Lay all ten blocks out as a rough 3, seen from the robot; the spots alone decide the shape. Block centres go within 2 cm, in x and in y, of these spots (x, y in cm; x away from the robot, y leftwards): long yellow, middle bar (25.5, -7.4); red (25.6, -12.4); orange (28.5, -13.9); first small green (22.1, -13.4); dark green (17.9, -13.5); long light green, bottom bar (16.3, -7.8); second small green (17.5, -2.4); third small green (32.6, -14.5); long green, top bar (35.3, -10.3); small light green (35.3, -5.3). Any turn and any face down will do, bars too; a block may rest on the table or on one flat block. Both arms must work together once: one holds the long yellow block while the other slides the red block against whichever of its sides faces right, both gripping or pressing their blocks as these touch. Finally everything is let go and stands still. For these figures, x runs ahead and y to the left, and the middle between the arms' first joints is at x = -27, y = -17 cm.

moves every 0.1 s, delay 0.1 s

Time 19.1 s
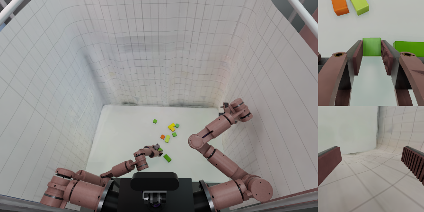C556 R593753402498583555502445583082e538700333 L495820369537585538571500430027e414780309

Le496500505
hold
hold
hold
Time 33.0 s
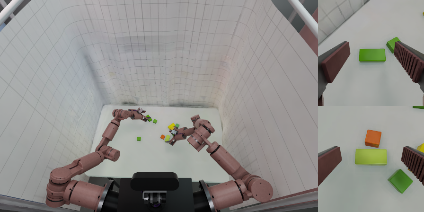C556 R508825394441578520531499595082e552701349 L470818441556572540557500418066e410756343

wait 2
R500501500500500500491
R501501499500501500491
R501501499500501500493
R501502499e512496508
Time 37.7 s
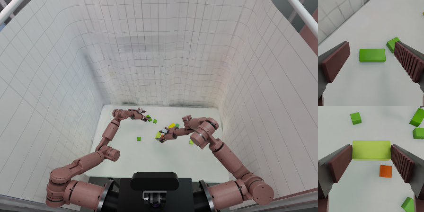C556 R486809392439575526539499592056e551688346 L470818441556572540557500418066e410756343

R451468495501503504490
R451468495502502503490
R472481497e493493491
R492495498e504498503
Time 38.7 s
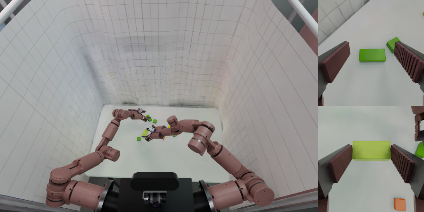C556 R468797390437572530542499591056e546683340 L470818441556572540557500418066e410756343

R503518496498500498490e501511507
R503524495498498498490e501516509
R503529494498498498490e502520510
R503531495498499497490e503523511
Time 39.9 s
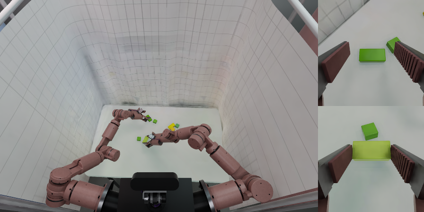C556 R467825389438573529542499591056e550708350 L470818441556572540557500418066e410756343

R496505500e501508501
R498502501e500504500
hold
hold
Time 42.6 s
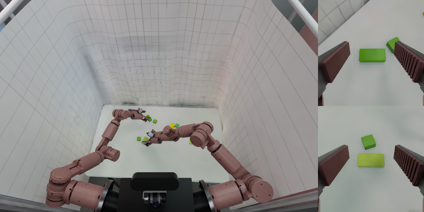C556 R466819390437572530543500590066e552704351 L470818441556572540557500418066e410756343

R533507519499508497500e508495505
R546509526499511496500e512493507
R556508530498513496500e516491508
R563506531498514496500e518490509
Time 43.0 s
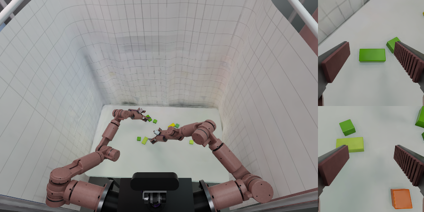C556 R484822400446576537556500583066e556702354 L470818441556572540557500418066e410756343

R565504530499515497500e519490508
R562503526499514498500e519491507
R555501520499512499500e518492507
R547500515499511499500e515493505
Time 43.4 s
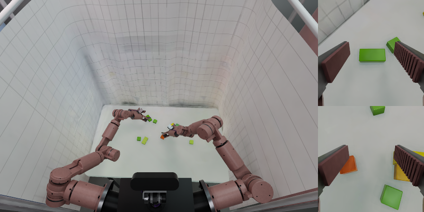C556 R510824411457578546573500569066e564698357 L470818441556572540557500418066e410756343

R535500510499508500500e512494504
R520499506499505501500e507497502
R507499502e503498501
hold
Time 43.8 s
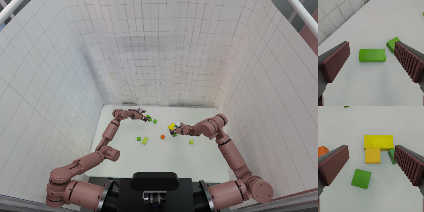C556 R520824414461578548578501563066e567696358 L470818441556572540557500418066e410756343

hold
hold
hold
R500501500500500500472
R500502500500500500472
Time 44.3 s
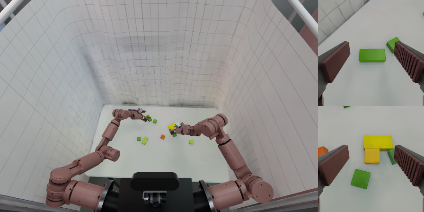C556 R520824414461578548578501563058e567696358 L470818441556572540557500418066e410756343

R501503500500500500480
R501503500
R501503500
hold
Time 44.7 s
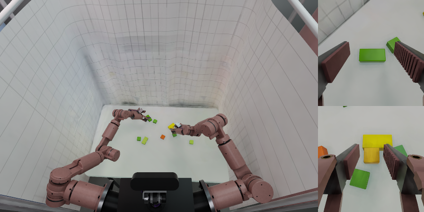C556 R520825414461578548578501562037e568697358 L470818441556572540557500418066e410756343

R500501500
R500502500
R500503500
R500503500
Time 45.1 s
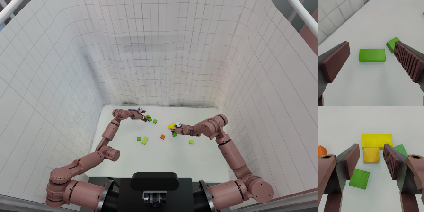C556 R520825414461578548578501562037e568698358 L470818441556572540557500418066e410756343

R500502500
R500502500
R500503500
R500503500
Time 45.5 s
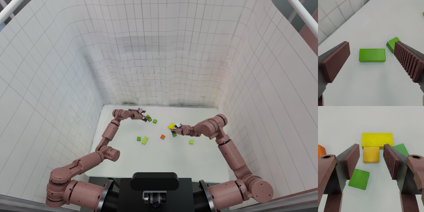C556 R520826414461578548578501562037e568698358 L470818441556572540557500418066e410756343

R500503500e495502498
R500502500e495502498
R500503500
R500503500
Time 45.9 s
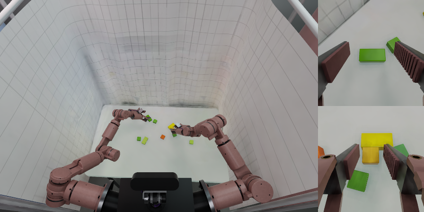C556 R520827414461578548578501562037e567699358 L470818441556572540557500418066e410756343

R500503499
R500503500
R500503500
R500502500
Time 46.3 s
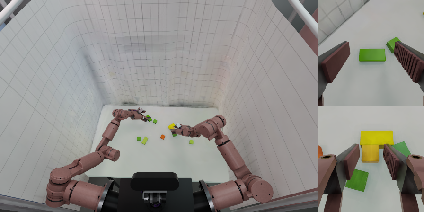C556 R520828414461578548578501562037e567700358 L470818441556572540557500418066e410756343

R500502500
R500503500
R500503500
R500503500
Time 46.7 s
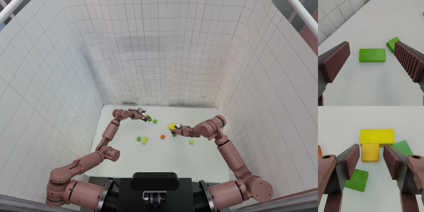C556 R520829414461578548578501562037e567701359 L470818441556572540557500418066e410756343

R500502500
hold
hold
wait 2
R500500500500500500480
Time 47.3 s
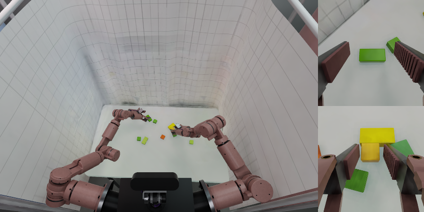C556 R520829414461578548578501562037e567702359 L470818441556572540557500418066e410756343

R500500500500500500480
R500500500500500500486
R500500500500500500491
R500475500500500500491
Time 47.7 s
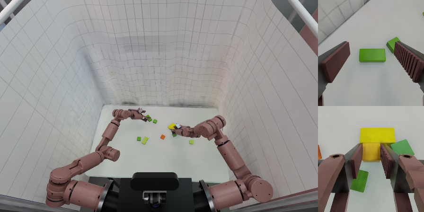C556 R520829414461578548578501562027e567700358 L470818441556572540557500418066e410756343

R500451500500500500491
R499465502
R499490501
hold
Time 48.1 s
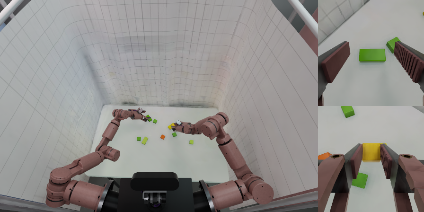C556 R520817415461578549578500563027e566690356 L470818441556572540557500418066e410756343

hold
hold
R498501503e496502499
R491505510501500499490e488509497
R480509516503500499490e480517495
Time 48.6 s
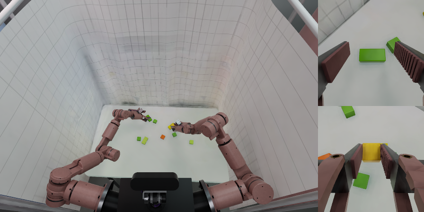C556 R519817416461578549578500562027e565691355 L470818441556572540557500418066e410756343

R466510518503499500490e474524492
R452510515503496501490e470528488
R441506509504494504490e471529486
R438503500503493505490e475527486
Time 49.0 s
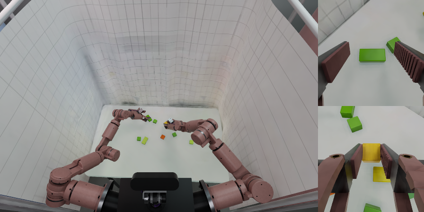C556 R499821423457574551576499565027e554702351 L470818441556572540557500418066e410756343

R446501494502493504490e480521487
R464499494502496503490e488513492
R486500496e496505497
R497500499
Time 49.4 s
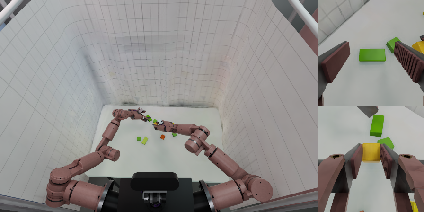C556 R484821421451571550571500570027e547708347 L470818441556572540557500418066e410756343

hold
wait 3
R500503500e500503500
R500508501e500509500
R500509500e500510500
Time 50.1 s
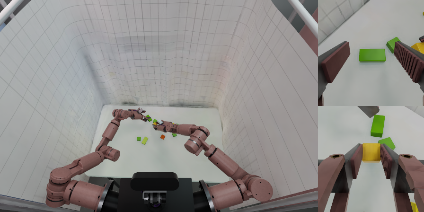C556 R484822421451571550571500570027e547710347 L470818441556572540557500418066e410756343

R500505500e500505500
hold
hold
hold
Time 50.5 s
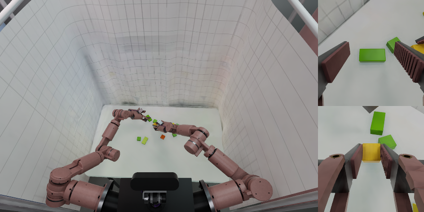C556 R484824421451571550571500570027e547711347 L470818441556572540557500418066e410756343

hold
R500501500
R500502500
R499503500
R499503500
R500502500
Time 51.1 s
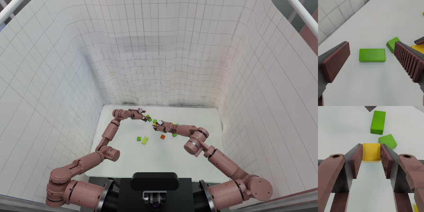C556 R484825421451571550571499570027e547712347 L470818441556572540557500418066e410756343

R500501500
R500502500
R500502500
R500503500
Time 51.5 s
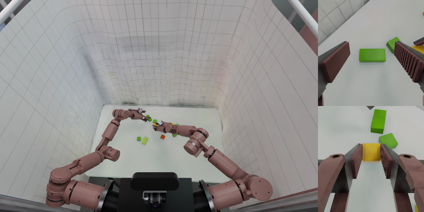C556 R484825421451571550571500570027e547713347 L470818441556572540557500418066e410756343

R500503500
R500503500
R500502500
R500502500
